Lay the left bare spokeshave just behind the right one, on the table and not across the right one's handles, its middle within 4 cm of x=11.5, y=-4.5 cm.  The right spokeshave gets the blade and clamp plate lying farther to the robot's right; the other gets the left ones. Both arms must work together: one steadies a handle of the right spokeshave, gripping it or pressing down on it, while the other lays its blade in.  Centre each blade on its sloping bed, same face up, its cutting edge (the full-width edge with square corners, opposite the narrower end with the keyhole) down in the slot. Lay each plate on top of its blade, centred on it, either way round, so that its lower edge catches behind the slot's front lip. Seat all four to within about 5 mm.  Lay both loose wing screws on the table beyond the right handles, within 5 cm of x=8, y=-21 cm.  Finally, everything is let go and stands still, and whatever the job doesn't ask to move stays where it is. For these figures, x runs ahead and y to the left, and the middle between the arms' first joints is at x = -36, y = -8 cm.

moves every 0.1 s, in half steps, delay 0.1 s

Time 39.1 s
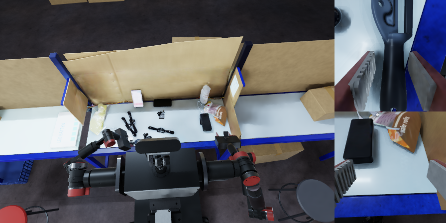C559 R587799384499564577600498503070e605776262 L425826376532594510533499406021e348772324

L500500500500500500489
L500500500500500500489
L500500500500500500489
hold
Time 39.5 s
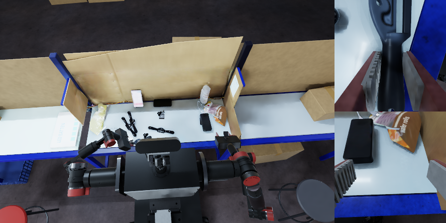C559 R587799384499564577600498503070e605776262 L425826376532594510533499406021e349772324

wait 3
L501474502
L501448502
L519456525500508500490
L537470547500516500490
L560482575500522500490
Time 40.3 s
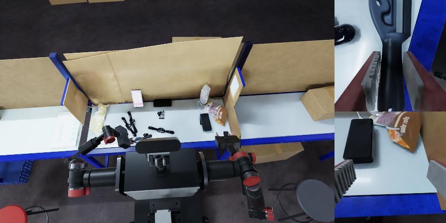C559 R587799384499564577600498503070e605776262 L427819379532594508529498404021e352769331

L574494597502528499490e589486588
L580496601502530499490e601480585
L581496598499528498490
L584490601499528498490
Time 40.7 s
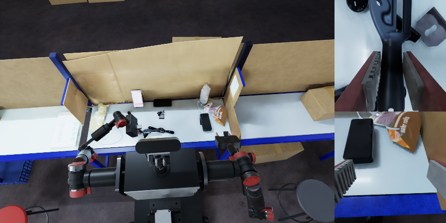C559 R587799384499564577600498503070e605776262 L445818402534594500505498400021e372763351

L583490599500530500490
L571496581502524499490
L551502563502516499490
L530520535500510500490
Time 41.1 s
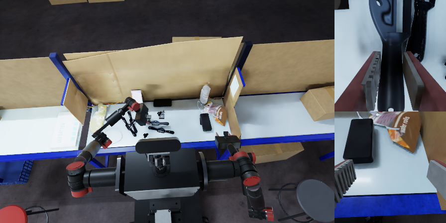C559 R587799384499564577600498503070e605776262 L457818418533594495488499401021e391752364

L518536512
L509534505
L504526500
L502514499
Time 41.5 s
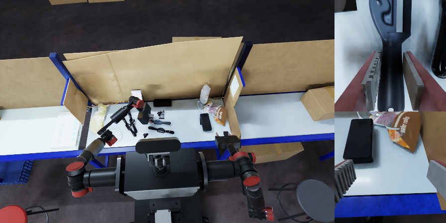C559 R587799384499564577600498503070e605776262 L460825421533594494486499401021e399749366

hold
hold
hold
R474502515500498500470 L500500500499502498535
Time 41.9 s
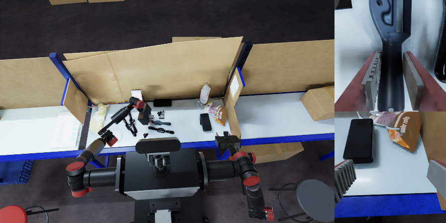C559 R587799384499564577600498503070e604777263 L461826421533594494486499401021e399749365

R450506532498496501470 L500500500499500498535
R421506551498492501479 L500500500500500500526
R399508564497490499492 L500500500500500500514
R391508572497492499500 L500472500
